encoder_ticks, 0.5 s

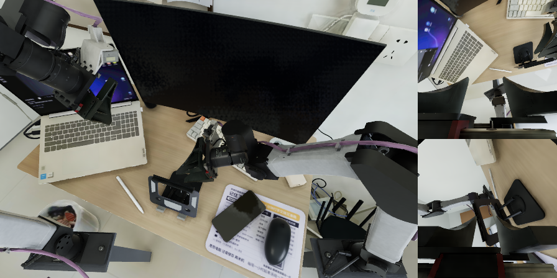R joints 55 117 63 30 -35 80, 189 86 107, -3 94 -33, -6 -33 -94, 49. L joints -19 89 105 -81 5 16, 287 295 268, 36 -22 -91, -58 -82 -3, 87. Camera -23 3 626, 54 3 -84, 3 -100 -1
2672,3374,2762,2392,1649,2958,49,1834,3063,3242,1121,2108,2226,87

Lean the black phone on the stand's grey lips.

2671,3149,2732,2144,1674,2821,49,1710,3135,3259,1148,2125,2250,87
